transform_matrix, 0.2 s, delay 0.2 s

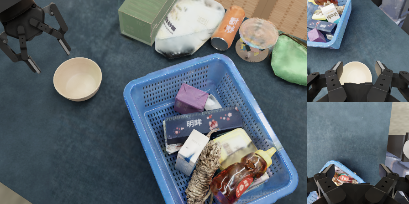R 335 -252 315, 0 -1 -100, -100 -3 0, 85. L 416 360 180, -17 -61 -78, -89 44 -15, 62. Camera 175 -29 782, 39 23 -89, 51 -86 0
right matrix: 0.029 -1.000 0.000 0.335 -1.000 -0.029 -0.006 -0.252 0.006 0.000 -1.000 0.315; gripper: 0.085
left matrix: -0.429 -0.887 -0.172 0.416 -0.663 0.439 -0.606 0.360 0.613 -0.146 -0.776 0.180; gripper: 0.062

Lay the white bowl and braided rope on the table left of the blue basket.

left matrix: 0.020 -1.000 -0.008 0.389 -0.834 -0.012 -0.551 0.250 0.551 0.018 -0.834 0.188
